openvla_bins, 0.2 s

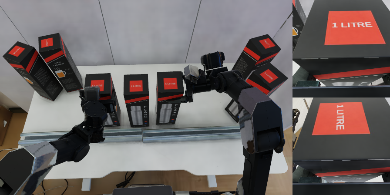R 83 -28 731, -95 16 26, -2 -88 47, 84. L -167 -19 729, -5 -71 70, 100 -5 3, 87. Camera 891, -1 -49 -87

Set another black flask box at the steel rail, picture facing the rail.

128 130 132 129 128 127 203 128 130 132 128 128 128 211
